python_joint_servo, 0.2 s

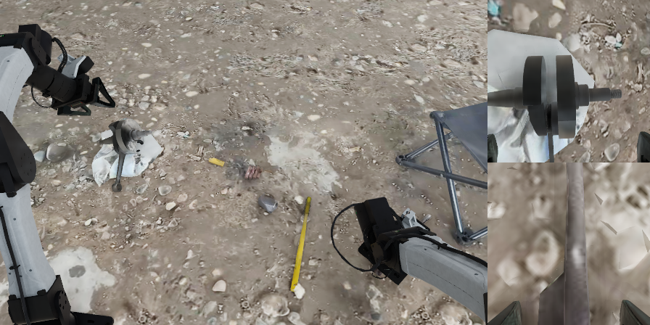R joints 19 74 28 -29 27 57, 231 -342 17, 37 -35 -86, -67 -74 2, 56. L joints 16 126 125 -75 29 8, 479 390 174, 34 -41 -85, -1 -90 43, 81. Camera -132 -50 787, 61 7 -79, 11 -99 0
right.servo_j([0.332, 1.290, 0.483, -0.501, 0.472, 0.993])
right.gripper.move(0.056)
left.servo_j([0.276, 2.194, 2.183, -1.307, 0.505, 0.137])
left.gripper.move(0.081)

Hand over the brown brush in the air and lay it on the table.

right.servo_j([0.328, 1.301, 0.479, -0.487, 0.449, 0.985])
right.gripper.move(0.055)
left.servo_j([0.298, 2.218, 2.256, -1.350, 0.486, 0.158])
left.gripper.move(0.082)
